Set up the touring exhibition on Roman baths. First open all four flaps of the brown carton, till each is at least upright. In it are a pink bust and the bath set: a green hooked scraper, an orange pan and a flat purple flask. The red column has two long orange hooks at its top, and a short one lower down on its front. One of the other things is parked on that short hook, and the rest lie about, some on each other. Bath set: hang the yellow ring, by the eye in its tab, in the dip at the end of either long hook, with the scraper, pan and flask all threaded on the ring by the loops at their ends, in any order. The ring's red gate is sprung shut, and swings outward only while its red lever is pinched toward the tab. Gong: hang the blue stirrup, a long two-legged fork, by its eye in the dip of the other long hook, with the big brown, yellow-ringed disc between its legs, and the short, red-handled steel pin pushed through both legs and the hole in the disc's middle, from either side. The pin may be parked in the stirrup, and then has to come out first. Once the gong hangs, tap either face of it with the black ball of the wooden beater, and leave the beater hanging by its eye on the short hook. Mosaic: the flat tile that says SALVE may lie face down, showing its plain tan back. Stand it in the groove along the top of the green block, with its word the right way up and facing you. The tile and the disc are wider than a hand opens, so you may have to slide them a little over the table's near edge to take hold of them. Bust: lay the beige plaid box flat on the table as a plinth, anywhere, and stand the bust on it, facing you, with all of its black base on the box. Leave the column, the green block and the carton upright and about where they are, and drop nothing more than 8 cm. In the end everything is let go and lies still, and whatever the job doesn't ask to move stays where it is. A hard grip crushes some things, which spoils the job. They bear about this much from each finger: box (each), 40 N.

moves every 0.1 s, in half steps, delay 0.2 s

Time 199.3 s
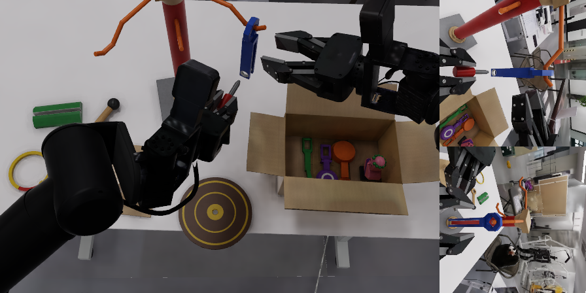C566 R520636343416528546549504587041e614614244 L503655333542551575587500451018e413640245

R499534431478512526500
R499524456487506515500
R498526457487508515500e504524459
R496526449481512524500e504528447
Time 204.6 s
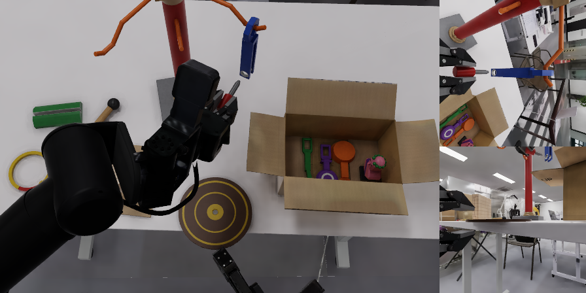C566 R498715281445500583500600500034e573653193 L503655333542551575587500451018e413640245

R477500533
R484498520500500500466
R493498507500500500466
R500502500498500499479
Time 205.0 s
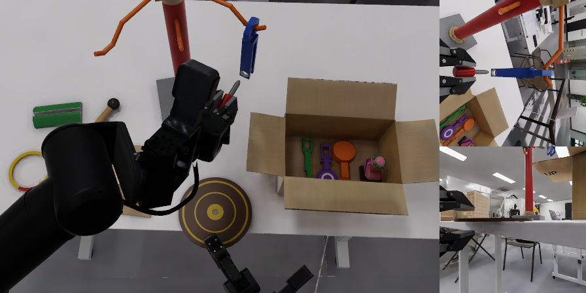C566 R494715287445500583500600500028e569655198 L503655333542551575587500451018e413640245

hold
hold
hold
R498480499
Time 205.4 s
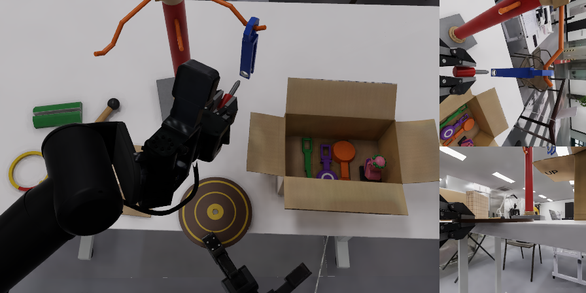C566 R494715288445500583500600500005e569655198 L503655333542551575587500451018e413640245

R498460499
R498446499
R498446499
R498466499
R498488499e509498504
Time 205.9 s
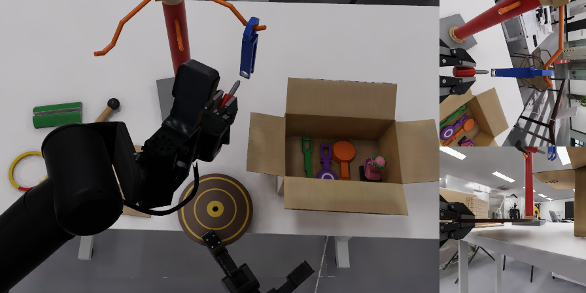C566 R494708288445501583500600499005e573654196 L503655333542551575587500451018e413640245

Re504500508
R499496502
R501494503
R501496503
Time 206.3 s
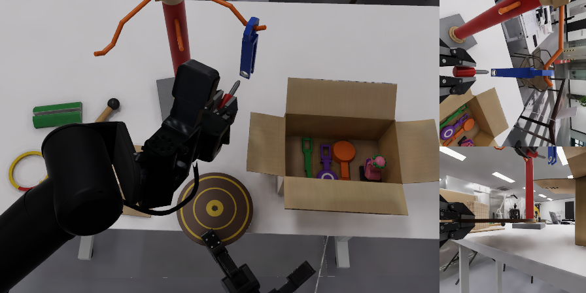C566 R493705287445501583500600499005e576653195 L503655333542551575587500451018e413640245

R501496503
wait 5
R514480469514494490496
R530460438528490483496
R538460419528488480496
R534458419528488480496
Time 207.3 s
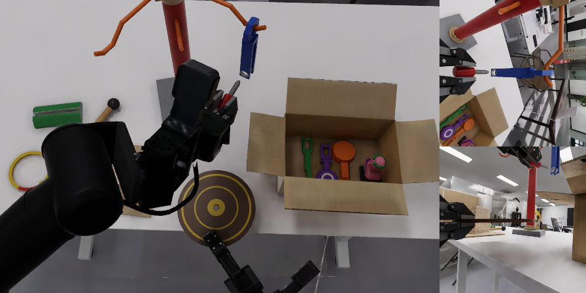C566 R496701285443496582505600508005e579652194 L503655333542551575587500451018e413640245

R537454435528488480496
R541456448526488479496
R547454469527490478496
R552454484527490478496e561464493
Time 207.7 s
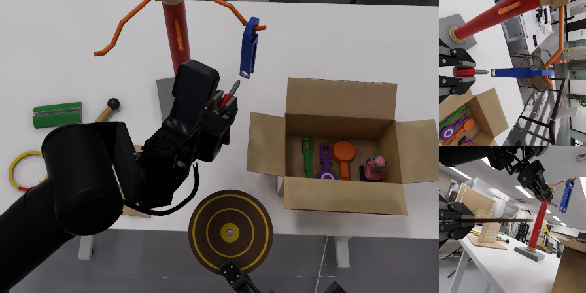C566 R503691271435488575518593531005e592647188 L503655333542551575587500451018e413640245

R554452506526488476496
R560454522525490474496
R559452531528490473496
R555454533528490473496
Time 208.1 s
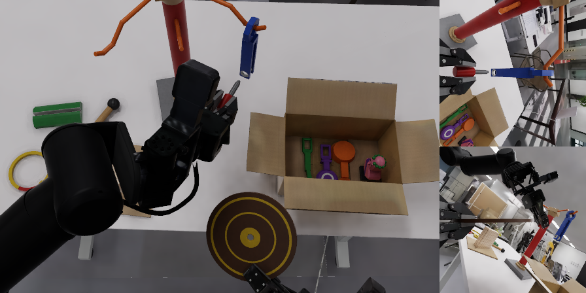C566 R514681269426486566529581551005e604639188 L503655333542551575587500451018e413640245

R547458534526490472496
R541462535524490473496
R536466539524492473496
R532470541525492471496
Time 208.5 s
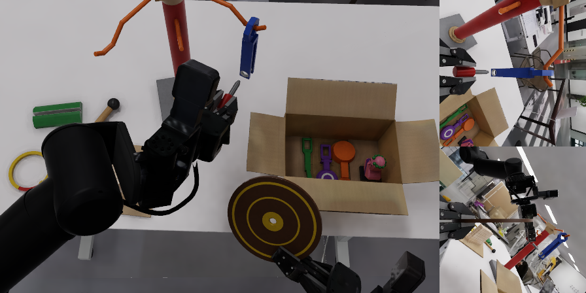C566 R524672275419489557539563567005e616631194 L503655333542551575587500451018e413640245

R530476552522492471496
R531480565521494473496
R520486545513498485496
R521492548510500485496
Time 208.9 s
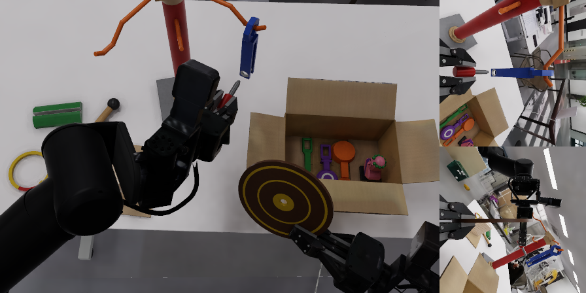C566 R530667283414498550545542579005e622624200 L503655333542551575587500451018e413640245

R521498558511498481496
R525492566512498482496e497504522
R521494565510498485496e493510522
R522496571509500487496
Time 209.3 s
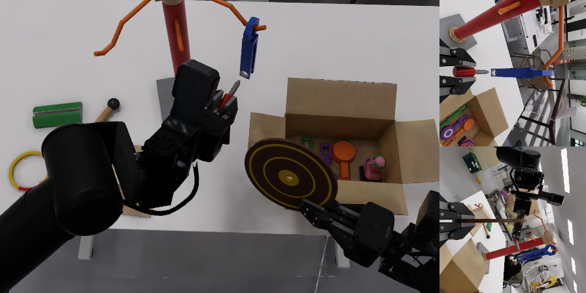C566 R534666295412506548547527584005e623623206 L503655333542551575587500451018e413640245

R523496576511500483496
R515496549508500491496
R513496548507500493496
R517502560506500487496
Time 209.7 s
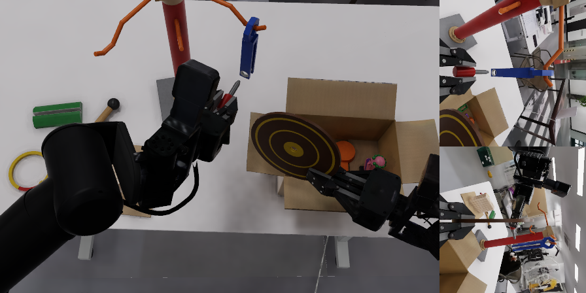C566 R538665306413511547549518585005e622624211 L503655333542551575587500451018e413640245

R521496572509500487496
R518494556508500491496
R514498546506500492496
R512500542504500491496
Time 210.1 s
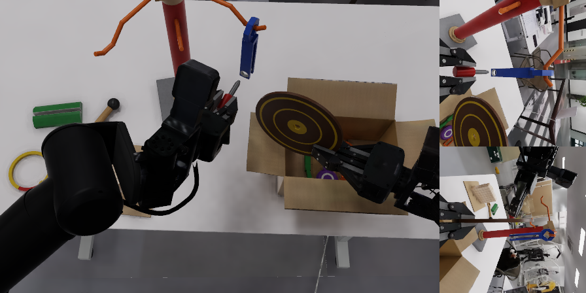C566 R541665317413515547549510587005e620626217 L503655333542551575587500451018e413640245

R509498540505500493496
R507498532503500495496
R506500526502500497496
R505500521502500497496
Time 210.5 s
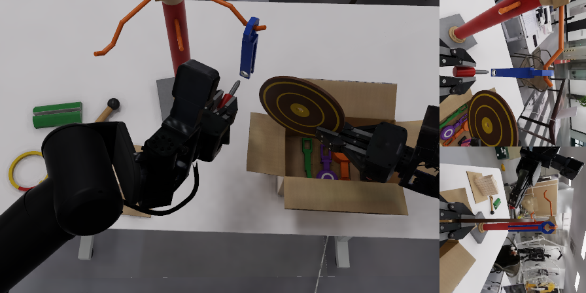C566 R543665325414519547548504587005e618626222 L503655333542551575587500451018e413640245

R505502518
R504502515502500497496
R504502515
R504500515501500498496
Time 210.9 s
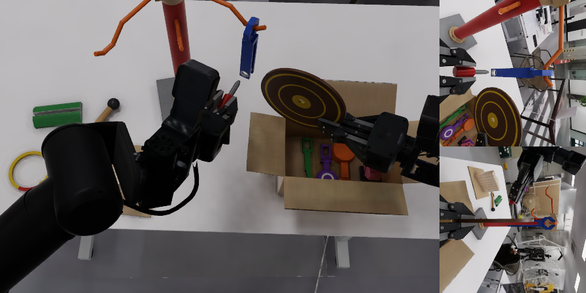C566 R544665328414520547548501588005e616627224 L503655333542551575587500451018e413640245

R502502511
R501502506
hold
hold
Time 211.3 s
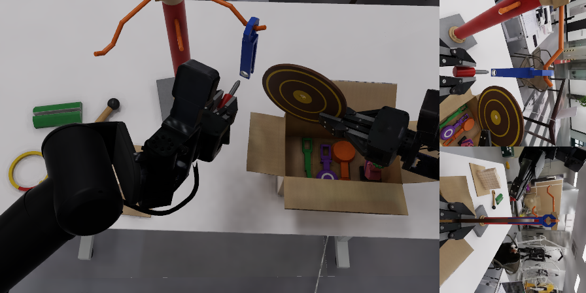C566 R545665331414521547548500588005e615627226 L503655333542551575587500451018e413640245

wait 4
R486498503500504500496
R475498505500508500496
R468498505
R471502507
R475500512
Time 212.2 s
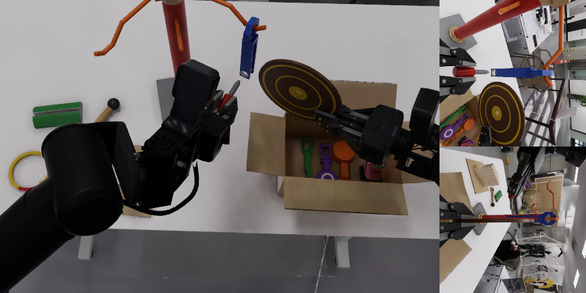C566 R542665332416521550551500586005e615627226 L503655333542551575587500451018e413640245

R477498516
R472500517
R468498519
R460498523
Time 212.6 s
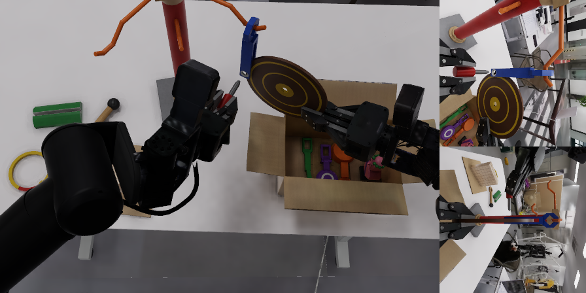C566 R536665334416521550551500586005e612629229 L503655333542551575587500451018e413640245

R460498526
R472498517
R480498515
R480502515
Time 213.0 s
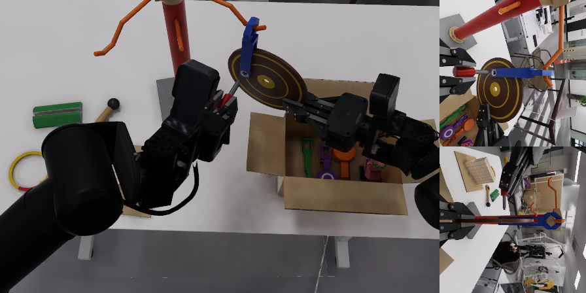C566 R529665338416521550551500586005e607631233 L503655333542551575587500451018e413640245

R478500514
R483500510
R490498508
R490500508
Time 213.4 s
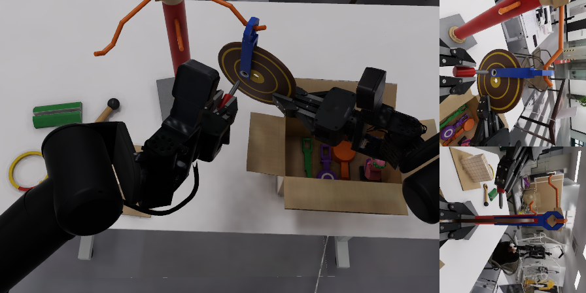C566 R525665341416521550551500586005e604632236 L503655333542551575587500451018e413640245

R489500509
R487500508
R488500507
R494500505
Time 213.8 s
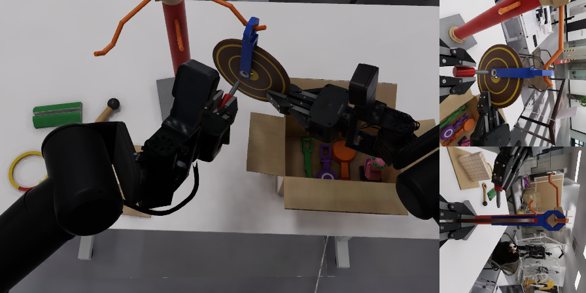C566 R522665342416521550551500586005e603633237 L503655333542551575587500451018e413640245

hold
hold
hold
hold
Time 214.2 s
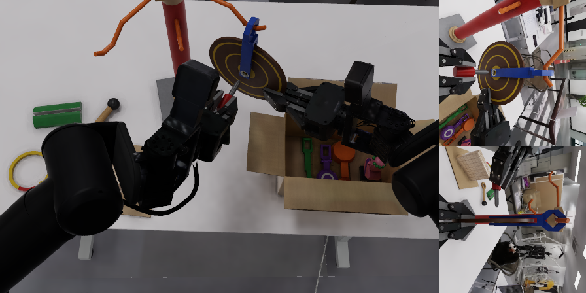C566 R521665343416521550551500586005e602633238 L503655333542551575587500451018e413640245

L506502509500498500490
L513504516501494498490
L514504519
L512502518
L509498518
L510498517
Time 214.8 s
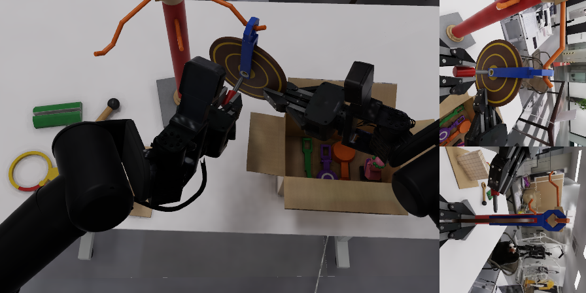C566 R521665343416521550551500586005e602633238 L505656336540551576589500454018e416641246

L510500517
L509500518
L509500518
L509500516
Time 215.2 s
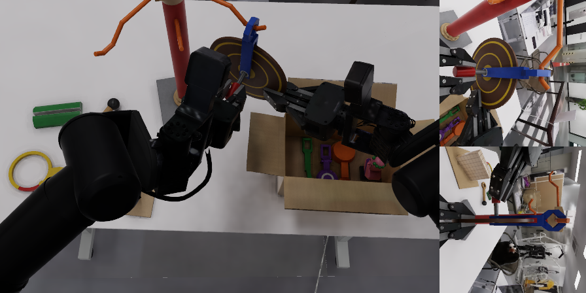C566 R521665343416521550551500586005e602633238 L507656339540551576589500454018e418641249

L505500513
L505500513
L505500513
L507500514
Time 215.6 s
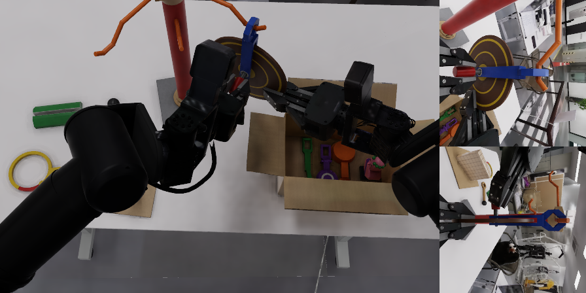C566 R521665343416521550551500586005e602633238 L509656342540551576589500454018e421641251

L505500511
L501500506
hold
hold
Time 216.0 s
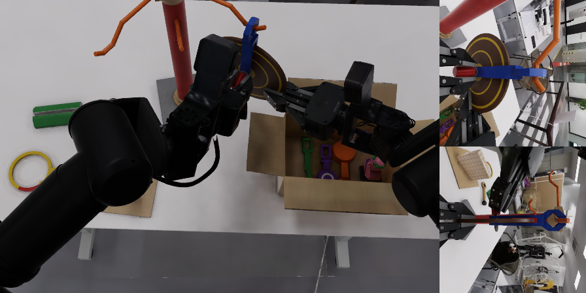C566 R521665343416521550551500586005e602633238 L510656344540551576589500454018e422640252

hold
R501500498500500500526
R501500498500500500526
R500500500500500500520
R500502500500502500505
hold
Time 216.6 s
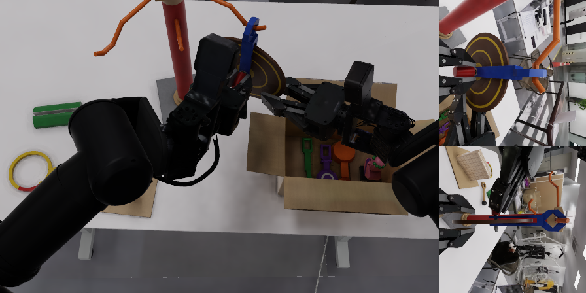C566 R521665343416521550551500586027e602633238 L510656344540551576589500454018e422640252

hold
hold
R526494484
R550488469
R564488466499498497500
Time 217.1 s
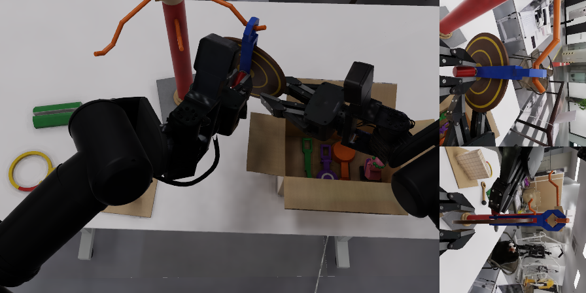C566 R522665343416521550551500586029e603632237 L510656344540551576589500454018e422640252

R561488464
R561494467496490488500 L500500500500500500517
R564502466494482477500 L500500500500500500517
R566498475496478473500 L486492474500500500514
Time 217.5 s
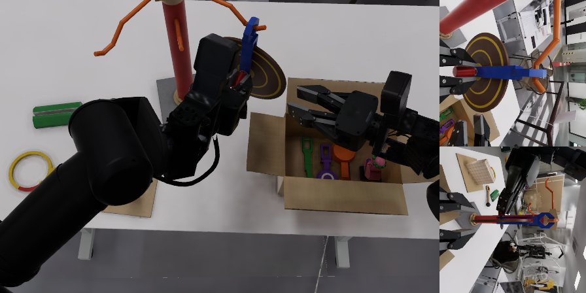C566 R535663334415525546548500588029e613627231 L510656344540551576589500454019e421640252

R565500476496476471500 L472484449
R562504477494478469500 L466482443500498500500
R561504478494480469500 L467482446499496497500
R553504478495480468505 L469480460497488486500
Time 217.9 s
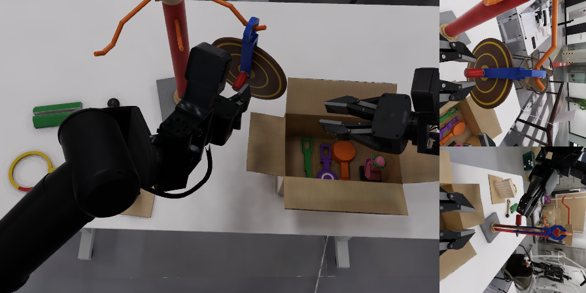C566 R547664329415542532533495594029e619619231 L506654338540551577589500454033e418641248

R550504481494480467505 L468480476497480476500
R546502483494482467505e509478508 L470482484495478472500
R542502485495486465500e507480507 L469484486493476471500
R541502487495488465500 L469484489494474469500
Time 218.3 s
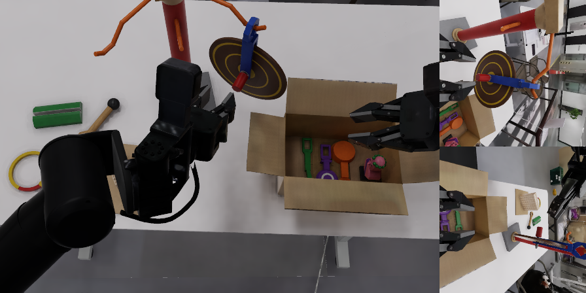C566 R559666324424563517517494598034e623612232 L500649331537547580592488464033e414643239

R542502488495488465500 L469486489494474469500e522526440
R546502490495490465500 L468490490493474471500
R547502491496492463500 L466492494493474471500
R543504493494496462505 L465496495493474471500
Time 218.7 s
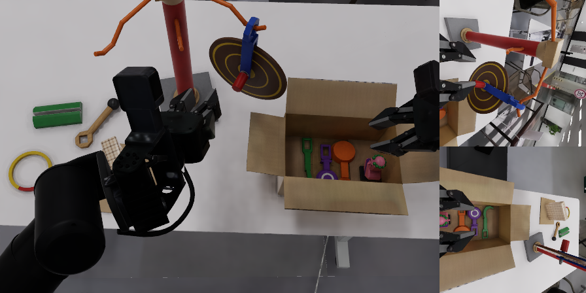C566 R568667320442581508507496600035e624608234 L493646330532543585593467482033e416648228

R538504494494498462505 L463500497490472472500
R524506500496500463505 L461506500490474472500
R512510503496500463500 L462508503492474473500
R498514503496502466500 L458514505489472473500
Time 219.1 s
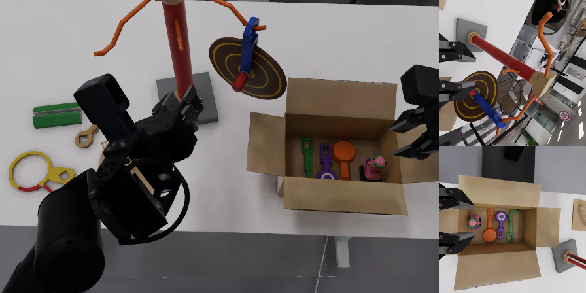C566 R578669319467594503504499600040e624604237 L486645329524542588585447502033e422652219

R491518506496504466500 L458518508488472472500
R488532507498504472500 L454522510489474473500
R488544507499502477500 L454524510489474473500e505502489
R496560502499502487500 L457524510488474475500e495498497
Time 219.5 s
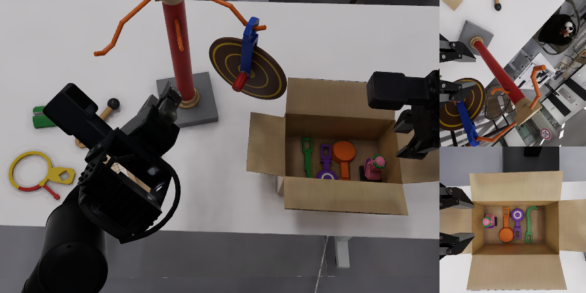C566 R579673321495600501507499600041e619605244 L477647331514544589568431524033e429654213

R496570499 L464524507489478478500
R501560496 L475516505492486483500
R499532494 L467520506491482482500
R498508499 L458526508487476477500e495500507
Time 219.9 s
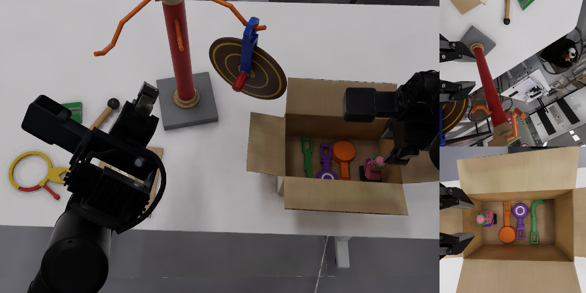C566 R579685321500600501508499600041e616608247 L469651333508549587551423538033e431654212

L454530507486474474500e487498513
L456526508488476475500
L457530507486476474500
L454530507485474473500e499500516
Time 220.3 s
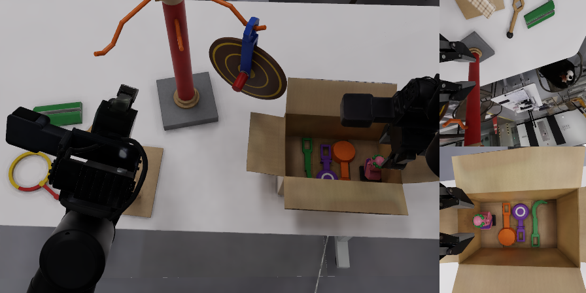C566 R579686321500600501509499600041e615609247 L461656335503555584531420551033e431654212

L452530506484474474500e485498521
L454528507485476475500
L457532507484476474500
L457534507484476474500e493498524
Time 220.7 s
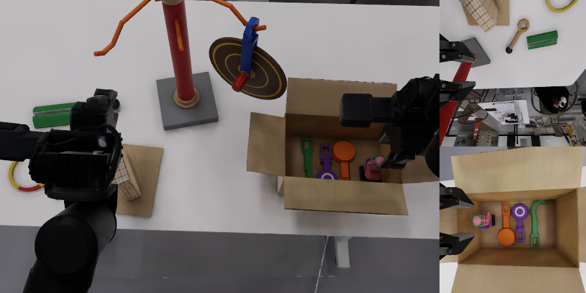C566 R579686321500600501508499600041e615610247 L452662336500563577505423563033e432655215

L458534508485476473500e481494528
L460536509484478474500
L464538510484478474500
L464538510482476473500
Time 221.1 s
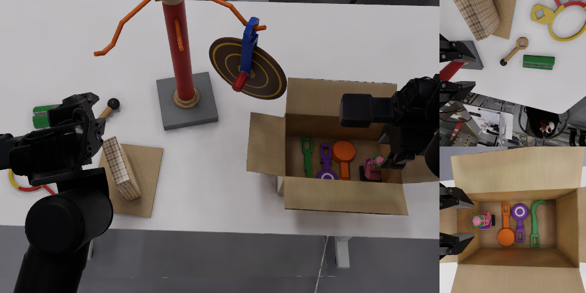C566 R579686321500600501508499600041e615610247 L443670337501572569478433571033e432654220

L467540509482476473500e482492536
L470540511483476472500e471488539
L472542512484478474500
L475544512482480473500
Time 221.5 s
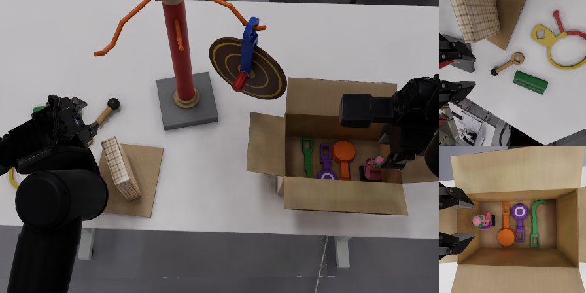C566 R579686321500600501508499600041e615610247 L437679339506580559453450573033e433654226

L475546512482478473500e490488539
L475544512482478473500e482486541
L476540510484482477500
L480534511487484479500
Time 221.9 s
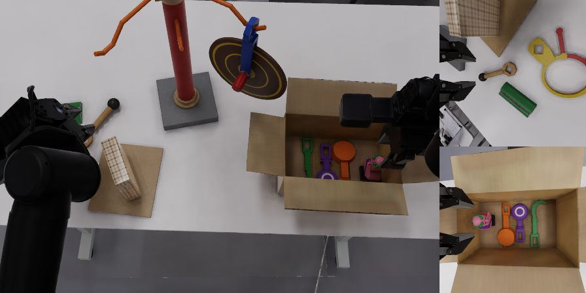C566 R579686321500600501508499600041e615610247 L432689341514585550434471569033e432652233

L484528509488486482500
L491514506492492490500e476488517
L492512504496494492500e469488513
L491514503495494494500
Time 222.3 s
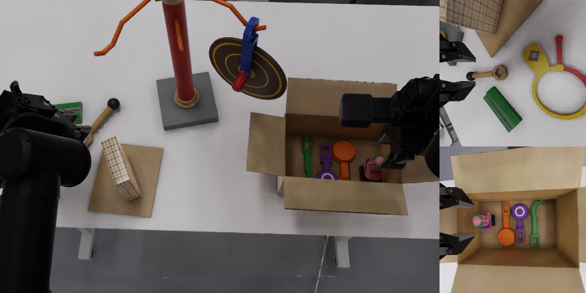C566 R579686321500600501508499600041e615610247 L429695342521587544424487564033e431650239

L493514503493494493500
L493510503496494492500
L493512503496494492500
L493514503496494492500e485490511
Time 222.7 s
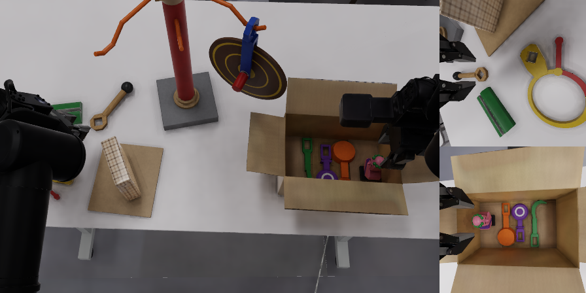C566 R579686321500600501508499600041e615610247 L427698343524588541421493561033e428648242

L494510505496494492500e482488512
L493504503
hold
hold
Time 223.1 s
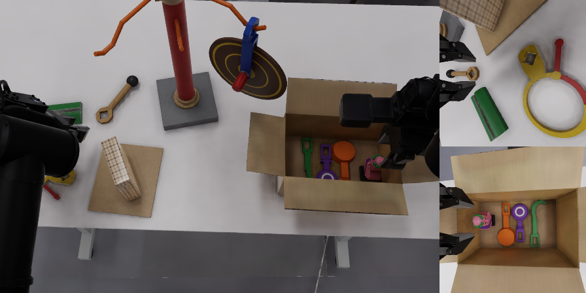C566 R579686321500600501508499600041e615610247 L426700343527588540418500557033e426647244

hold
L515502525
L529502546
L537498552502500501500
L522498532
